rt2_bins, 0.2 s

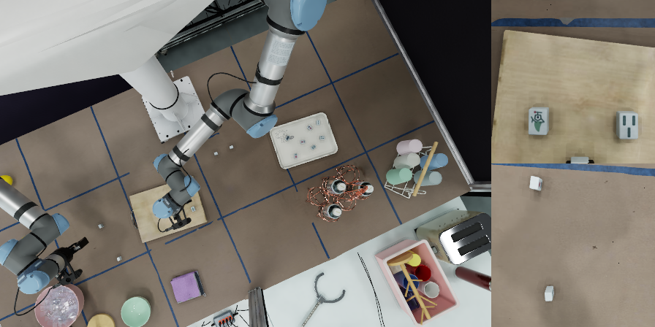R 425 -621 146, -26 -2 -97, 7 -100 0, 88. L 454 -155 36, 0 0 -100, -1 -100 0, 16. Camera 521 155 1396, -8 4 -100, 42 91 0

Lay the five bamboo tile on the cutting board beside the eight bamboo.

0 128 128 128 128 128 128 0 128 128 128 128 128 128 255
